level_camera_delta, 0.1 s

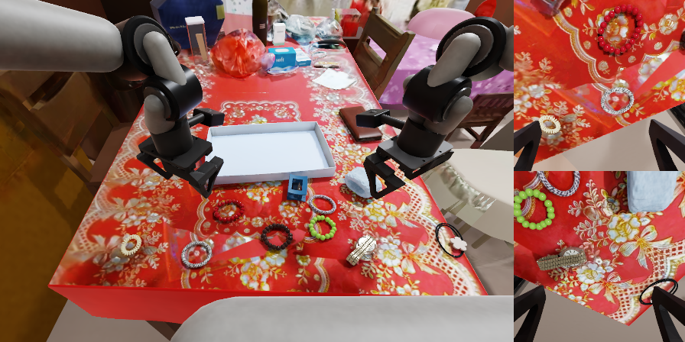R 249 351 308, 0 100 0, 86 0 50, 90. L -130 348 309, 1 100 0, 87 -1 -50, 89. Base. Camera 493, 0 72 70, 100 1 0

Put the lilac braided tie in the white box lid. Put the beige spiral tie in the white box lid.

R492508510500497499456 L488509497500496500467 B500500498
